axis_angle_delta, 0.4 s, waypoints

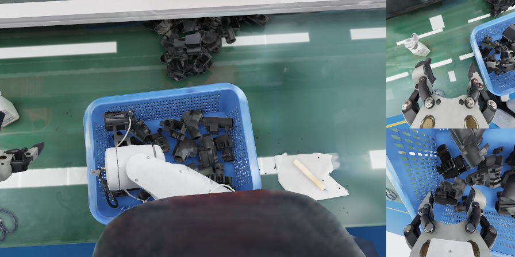R 327 158 78, 19 21 -96, 10 -98 -19, 81. L 363 363 216, 64 -18 -75, -27 -96 0, 82. Camera 178 8 1004, 24 -1 -97, -5 -100 0

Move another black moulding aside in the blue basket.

right position: -0.3 0.2 -3.0; rotation: -0.04 0.50 -0.86 3.1; gripper: 8.2
left position: 0.0 0.0 0.0; gripper: 8.3
